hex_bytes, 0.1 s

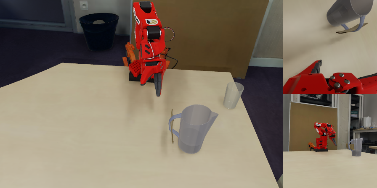R 50 407 510, 10 83 -55, -43 -46 -78, 92. Camera 483, 2 63 78, 100 -3 0

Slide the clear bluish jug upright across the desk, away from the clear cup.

8A884E8078238318F4597
